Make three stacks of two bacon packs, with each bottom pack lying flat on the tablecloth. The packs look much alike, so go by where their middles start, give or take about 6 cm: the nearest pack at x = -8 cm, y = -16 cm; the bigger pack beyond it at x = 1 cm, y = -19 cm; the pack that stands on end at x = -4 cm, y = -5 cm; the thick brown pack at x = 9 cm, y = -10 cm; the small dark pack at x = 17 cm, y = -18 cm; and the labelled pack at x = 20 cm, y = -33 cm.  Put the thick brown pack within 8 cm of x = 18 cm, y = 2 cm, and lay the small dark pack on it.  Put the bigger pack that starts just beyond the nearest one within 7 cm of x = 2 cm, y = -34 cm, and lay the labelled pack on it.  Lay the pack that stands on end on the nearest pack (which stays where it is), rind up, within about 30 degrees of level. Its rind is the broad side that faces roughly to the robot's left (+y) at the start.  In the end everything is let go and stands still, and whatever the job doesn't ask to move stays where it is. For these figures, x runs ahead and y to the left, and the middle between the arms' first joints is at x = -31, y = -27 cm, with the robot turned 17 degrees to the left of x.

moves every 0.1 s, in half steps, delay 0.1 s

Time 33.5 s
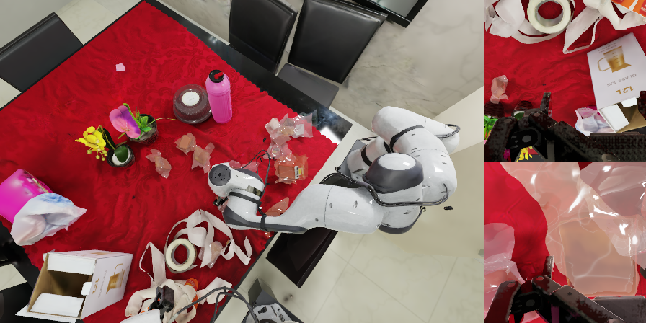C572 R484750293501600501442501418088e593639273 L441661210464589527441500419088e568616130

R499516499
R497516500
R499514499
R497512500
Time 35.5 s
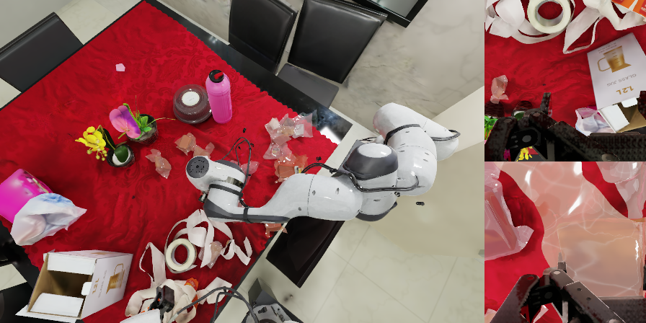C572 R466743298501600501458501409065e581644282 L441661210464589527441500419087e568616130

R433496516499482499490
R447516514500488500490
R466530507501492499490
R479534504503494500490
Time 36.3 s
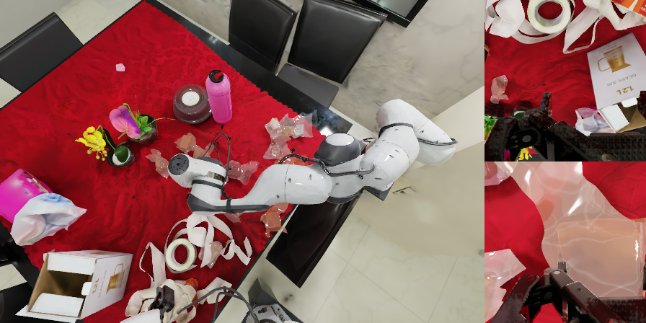C572 R452750301501600500471501404065e569658295 L441661210464589527441500419087e568616130

R499514499
R497510500
R497508500
R497506500
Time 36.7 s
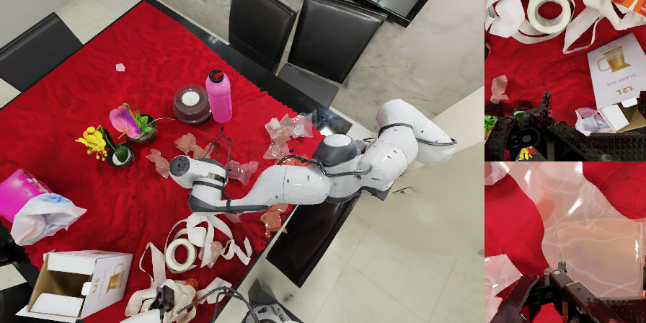C572 R452753301501600500471501404064e569659295 L441661210464589527441500419087e568616130

R496504501501500501524
R496502501501500501524
R496502501501500501524
R497500500500500500517
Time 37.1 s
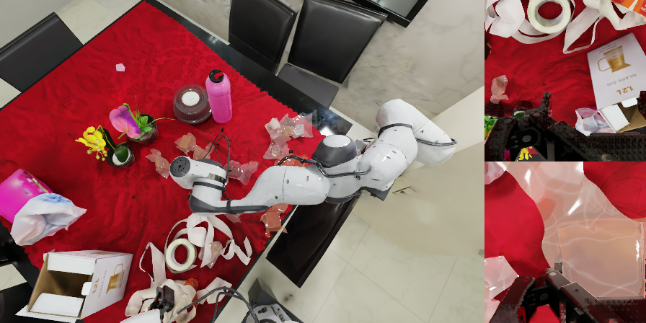C572 R452755301501600501471501404075e569660295 L441661210464589527441500419087e568616130

R497496500500500500509
hold
hold
hold
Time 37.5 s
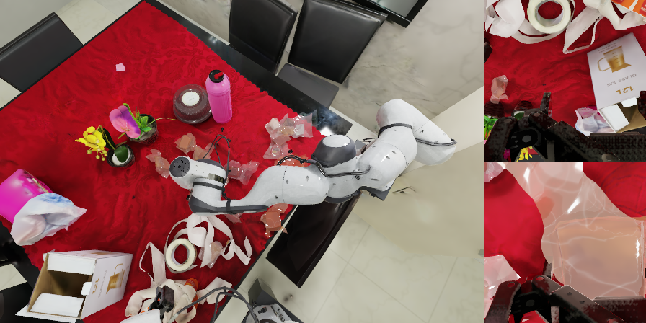C572 R452754301501600501471501404088e569660295 L441661210464589527441500419087e568616130

hold
R501472501
R501446501
R517416506500500500478
R533410515500500500478
R556444527500500500481
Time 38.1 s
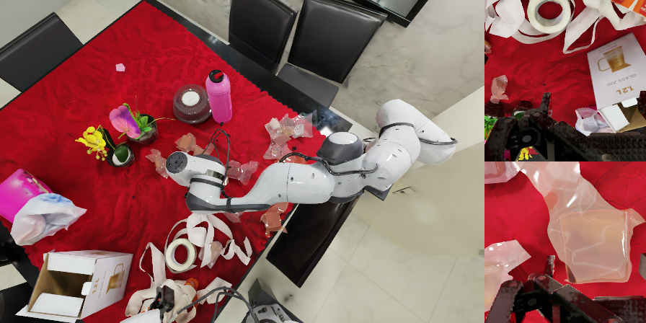C572 R453742302501600501471501404081e571654294 L441661210464589527441500419087e568616130

R568478532500500500490
R568502538
R565498535
R565490532
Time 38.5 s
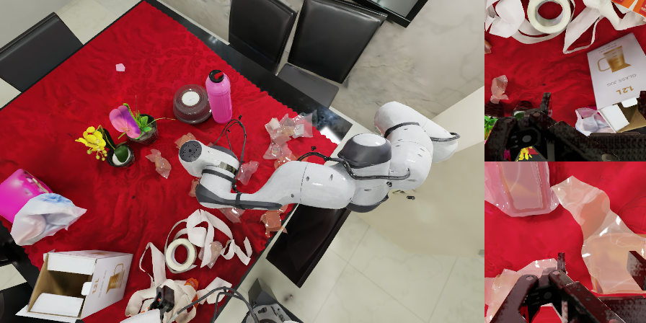C572 R465737309501600501470502404066e579641286 L441661210464589527441500419087e568616130

R568492535
R563496532
R553496524
R540496520
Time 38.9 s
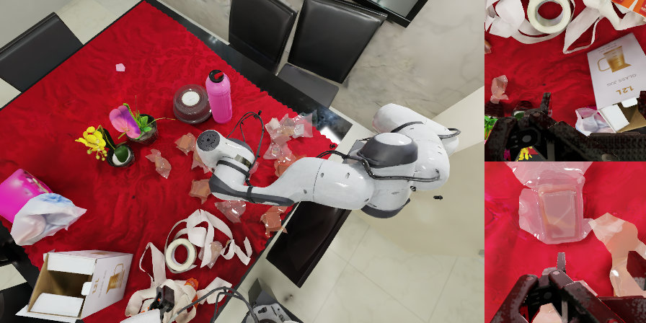C572 R477735316501600501470501404066e587633283 L441661210464589527441500419087e568616130

R535498517
R528498512
R517498506
R513498505
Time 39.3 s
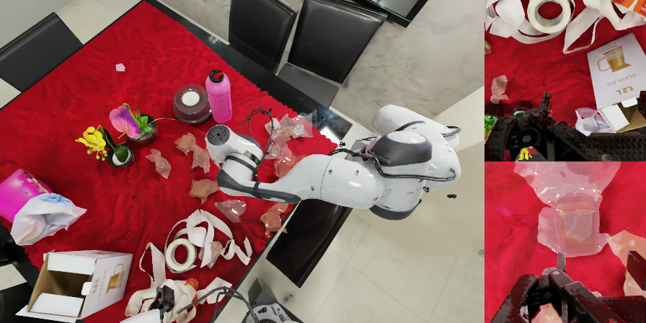C572 R483735319501600501470501404066e591629282 L441661210464589527441500419087e568616130

R514500506
R518500508
R515498505
R515500505
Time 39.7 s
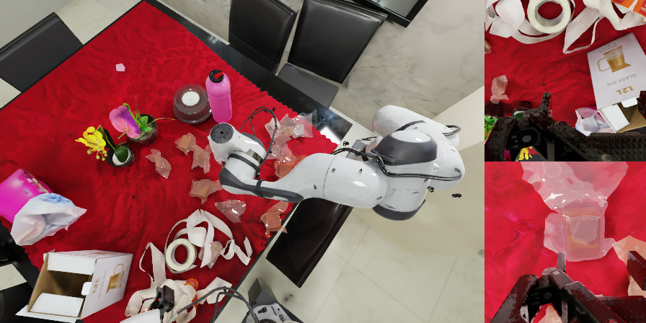C572 R486735320501600501470501404066e592628281 L441661210464589527441500419087e568616130

R514500506
R511500503
R506498500
hold
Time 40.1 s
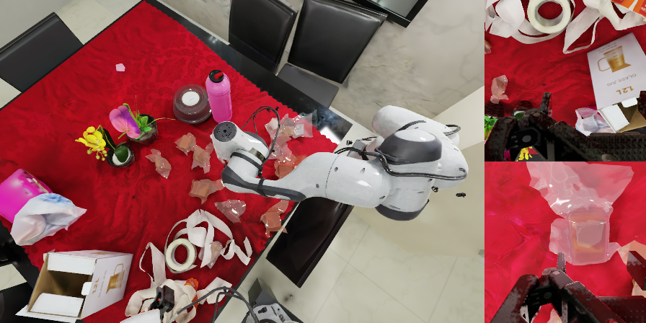C572 R488734321501600501470501404066e593627281 L441661210464589527441500419087e568616130

hold
hold
R503526500
R501550499
R499564501
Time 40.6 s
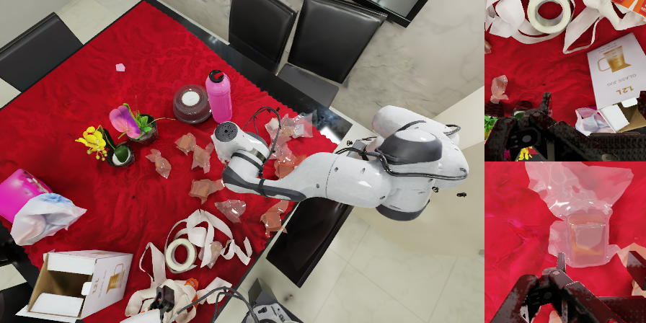C572 R488737321501600501471501404066e593627281 L441661210464589527441500419087e568616130

R494556503
R494540500
R497532500
R497526500
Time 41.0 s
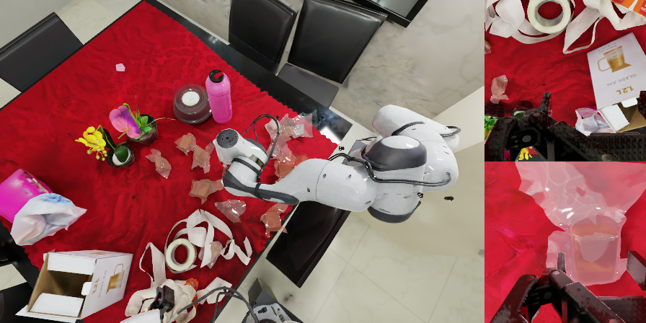C572 R488747321501600501471501404066e590632280 L441661210464589527441500419087e568616130

R497522500
R496518501
R497518503
R497518500
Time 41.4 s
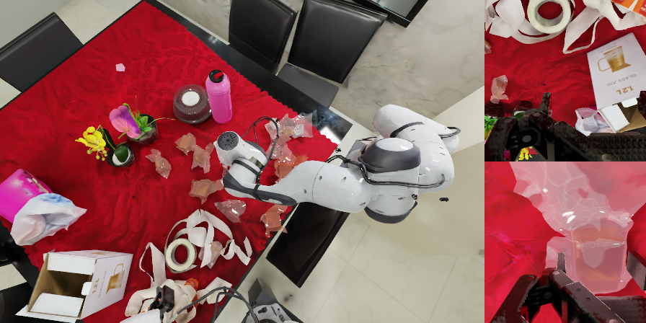C572 R488751321501600501471501404066e589634280 L441661210464589527441500419087e568616130

R497518500
R497514500
R496510501500498500460
R497506500499498499460
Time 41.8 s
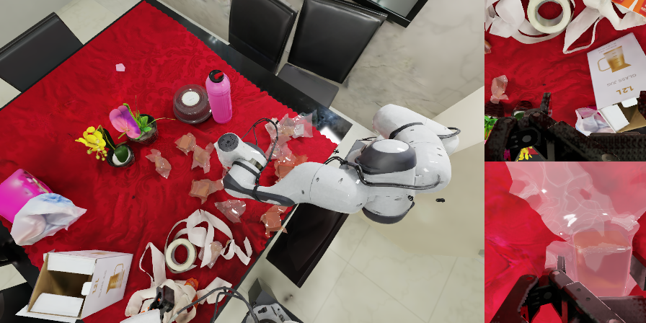C572 R488754321501600501471501404065e588636280 L441661210464589527441500419087e568616130

R497506500500500500460
R499504501500500500460
R497502500500500500460
R500504500500500500461
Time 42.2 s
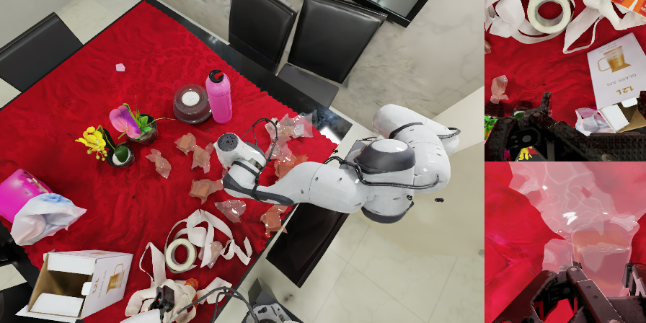C572 R488754321501600501471501404039e587636280 L441661210464589527441500419087e568616130

R500504500500500500461
R500504500500500500461
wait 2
R499476499
R497448497
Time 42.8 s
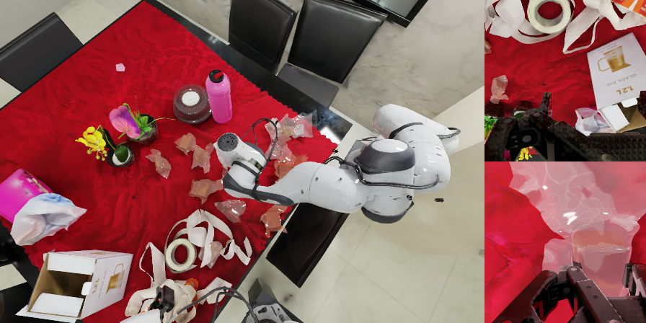C572 R488754321500600501471501404039e588635280 L441661210464589527441500419087e568616130

R471424483497500503490
R447422467493500504490
R433454464494500505490
R436482469496502504490
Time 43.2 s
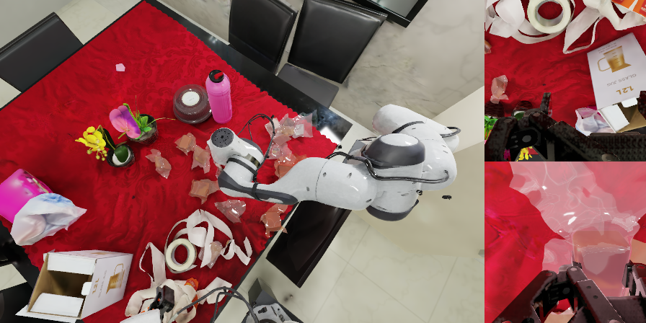C572 R481741317497600498472497404039e588632282 L441661210464589527441500419087e568616130

R439494470494502505490
R461496479
R460488480496500504490
R450488476496500504490
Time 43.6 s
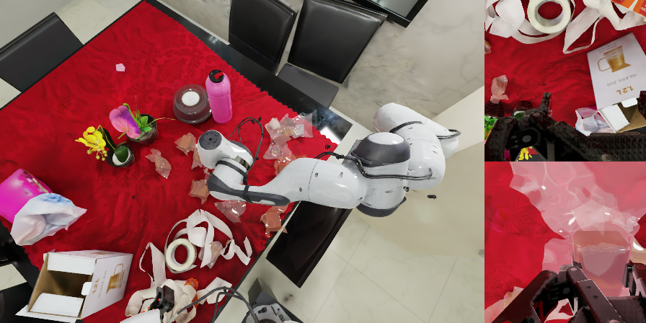C572 R470739311494600494471493405039e584636284 L441661210464589527441500419087e568616130

R431486461494500505490
R457492480
R464500485497500503490
R465504480496500504490
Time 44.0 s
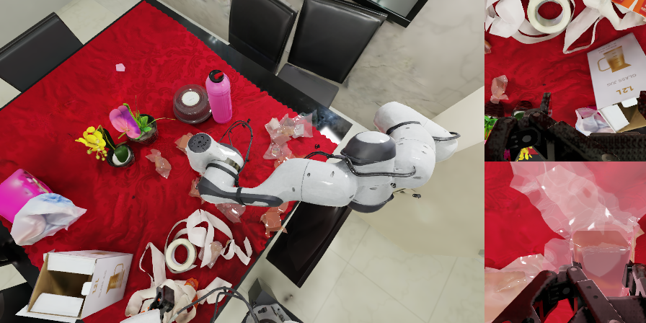C572 R460738306491599491472489405039e579640287 L441661210464589527441500419087e568616130

R457506474497500506490
R465504486497500503490
R475498491
R486504494
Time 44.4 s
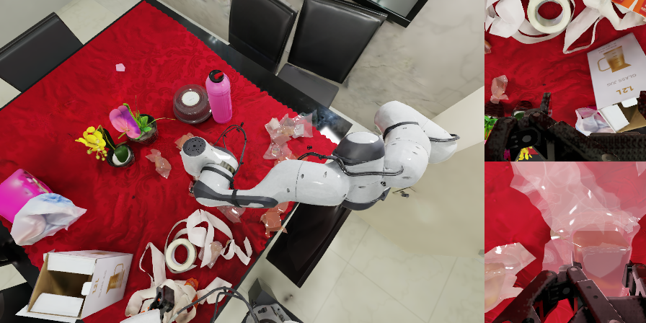C572 R454739302489599489472486405039e576644289 L441661210464589527441500419087e568616130

R493512498499500501490
R496516498
R494510500
R496508501
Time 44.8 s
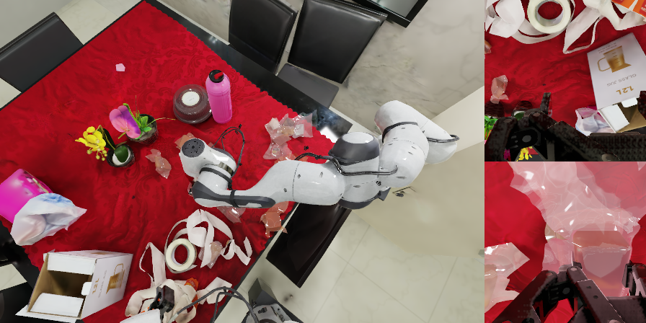C572 R453742301488599488472485405039e575646290 L441661210464589527441500419087e568616130

R494510500
R494508500
R497506500
R497506500
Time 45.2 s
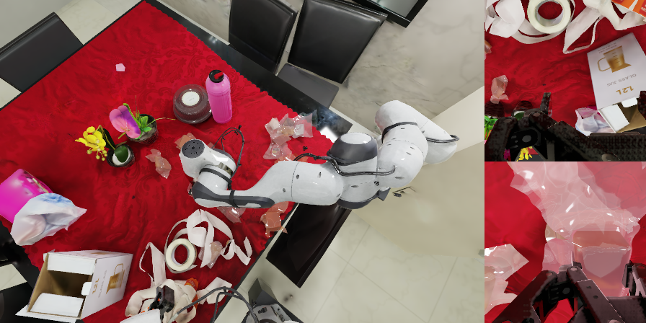C572 R452744301488599488472485405039e575647290 L441661210464589527441500419087e567616130

R497504500
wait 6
R499502501500502500524 L505510517500510497500
R499502501500502500524 L510518534500520497500
R499500501501500501524 L516528556500530494500
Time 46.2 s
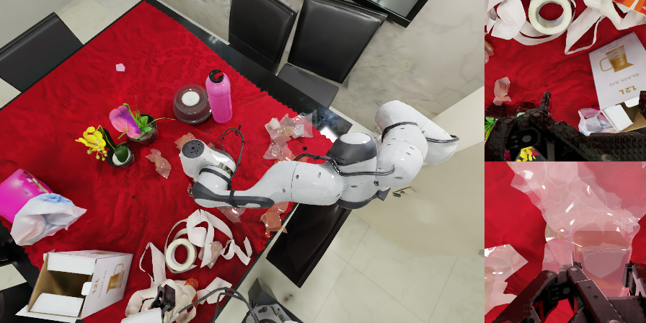C572 R452744301488599488472485405042e574648290 L442662212465590528438500422087e566615129

R499496501501500501518 L515532563502534496500
R501492499500500500509 L510522543502522496500
R506470503 L510522540502522496500
R508448509 L517526547500530497500
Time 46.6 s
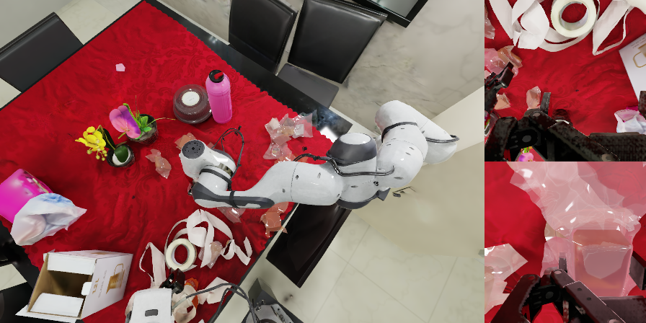C572 R452744301488599488472485405063e575647290 L445668222474591534423502436087e556610126

R510454507 L514524544502524496500
R522456512501500499525 L509520539502518496500
R529456519503500500525 L513520532500522497500
R535438520501500499522 L518526543502526496500
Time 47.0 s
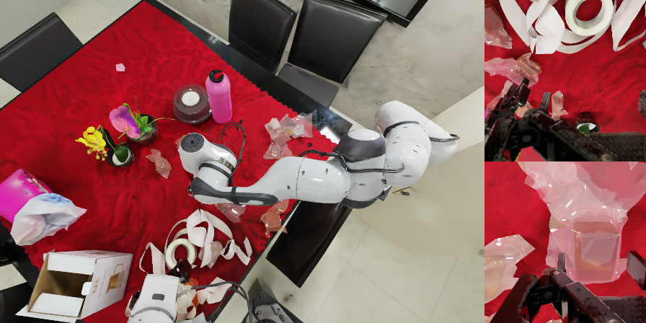C572 R454735303488599488472485405070e577642290 L448672230482591537414504450087e548607125

R549448526500500497513 L517528547502524496500
R558474536503500497505 L518526543502524496500
R564486539 L520526542502526496500
R565478535504500499500 L521530543503526497500
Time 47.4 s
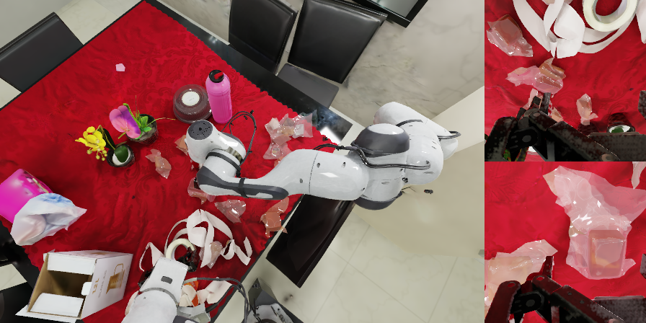C572 R463726309489599489471486405087e583632288 L452678239492591540406506467087e539603126

R565474535 L523532542501526499500
R565478538503498497500 L524532540501524499500
R564480536 L523534539503524497500
R564478536503500497500 L524536538503526497500
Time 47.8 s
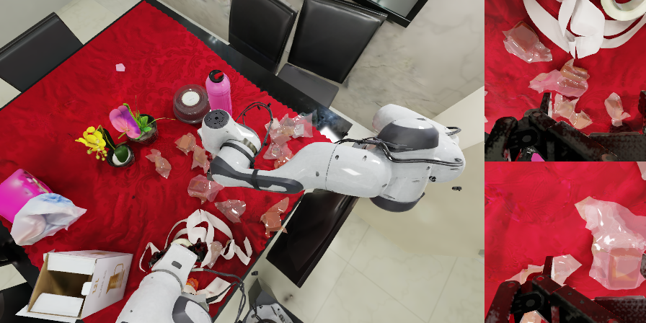C572 R475721316491599490472488405087e591623286 L458685247500591541401507485087e529599128

R564478536 L526536539501526499500
R565480538504500499500 L527536538501524499500
R565480535504500499500 L528538536503524500500
R567480533504498496500 L529540534503526500500
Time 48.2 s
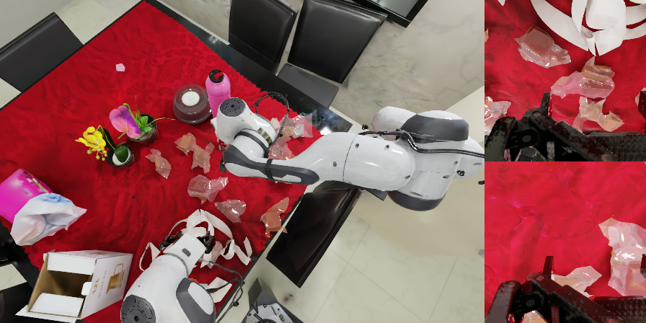C572 R487717324492599492471490405087e599616286 L464693254509591540400508503087e520596133

R565478535 L530542532501526501500
R565478538 L529544531500526500500
R565480535501500499500 L527544529501524501500
R564480533504500499500 L529546525501524501500
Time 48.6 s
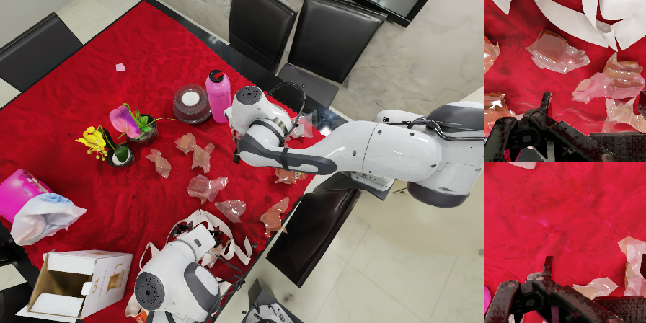C572 R500713331494600493472491404087e608610287 L470701260516591538403507522087e512594141

R564480533506500497500 L532548522501524501500
R565480535 L532550522501524501500
R567480536502500496500e545478507 L529550519500524503500
R565480538 L528550515500526506500
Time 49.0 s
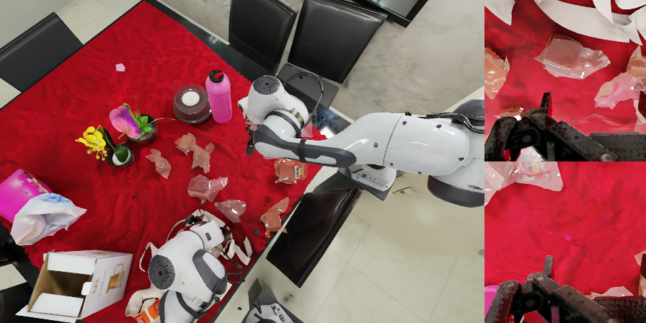C572 R512709338495600496471495404087e616606287 L477711264521591535408506540087e505592150

R564480533502498496500 L526550514500524506500
R564480533 L527550511500522506500
R565480535503500497500 L527550508498524504500
R565480535503500497500 L525548507498524504500
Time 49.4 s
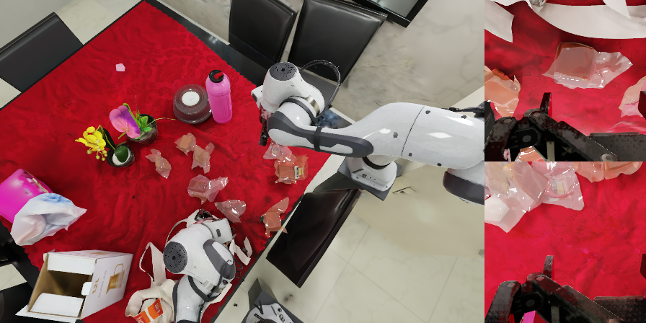C572 R524704346497600497471496404087e624603287 L483722266523593530417503556087e502591161

R565482535 L517538506500516503500
R565480535503498497500 L513528505501512504500
R565480535 L511522503500510503500
R561482530503500497500 L506514500
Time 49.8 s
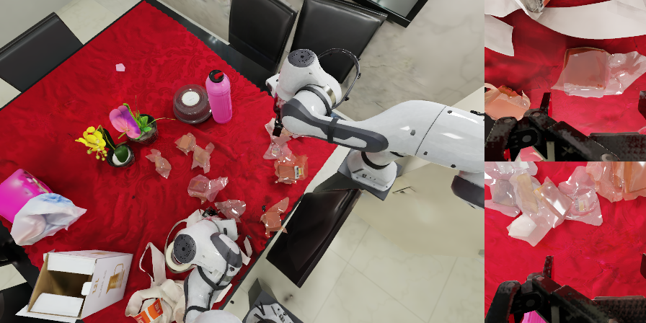C572 R536700353498600498472498404087e630605283 L487729267524593527424501565087e502590170

R551486526 L500506503
R542490521503500497500
R535492517
R529494514
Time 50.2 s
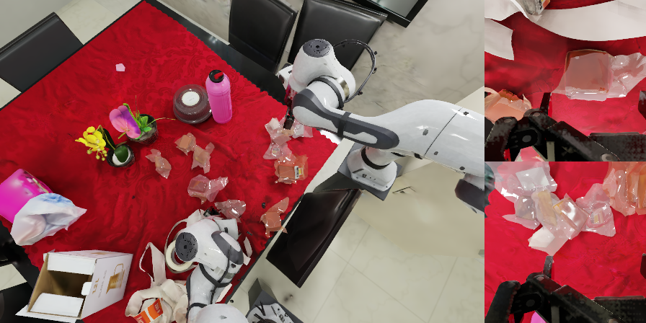C572 R545697359499600500471500404087e634606280 L488730267524594526425501566087e503590173

R520498506
R515498505
R515498505
R518496508500498497500
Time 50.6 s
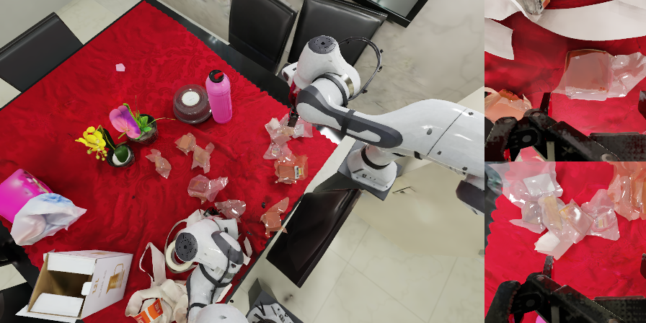C572 R548696360499600500471500404087e635607279 L488730267524594526425501566087e503590173

R518498508
R515498508
R517498509
R513498505
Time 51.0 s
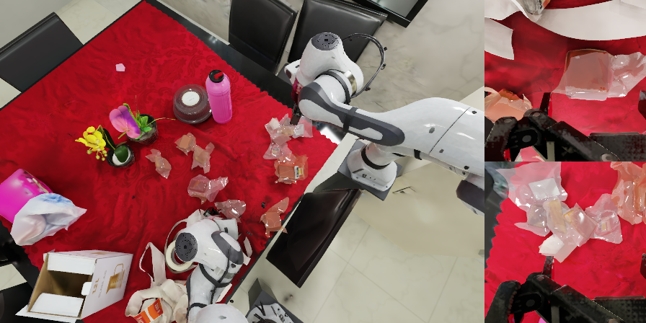C572 R551695362500600500472500404087e636607279 L488730267524594526425501566087e503590173

R508500500
R504502499
R506502500
R506502500
R506502500
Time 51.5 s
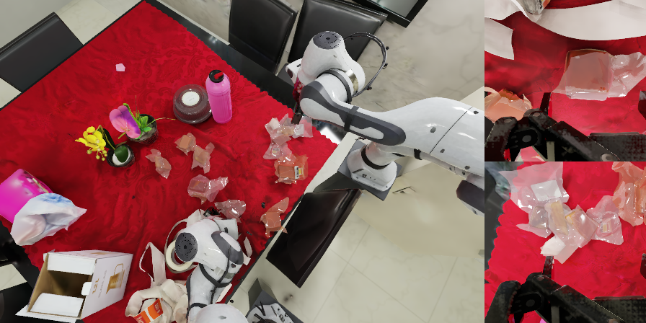C572 R552695362500600500472500404087e636607279 L488730267524594526425501566087e503590173

hold
hold
hold
hold
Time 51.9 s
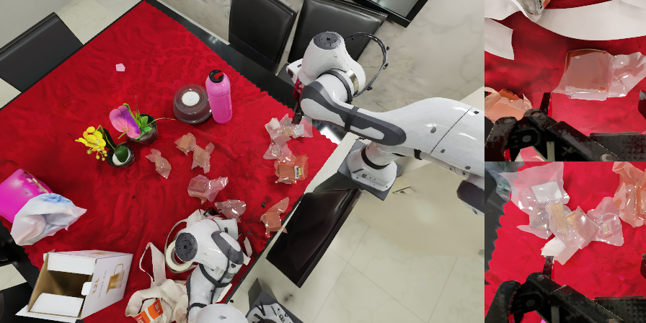C572 R552695362501600500472500404087e636607278 L488730267524594526425501566087e504590175

L505524506500500500492
L511548512500500500492
L512564519500500503495
L509552524
L506542521e608530601
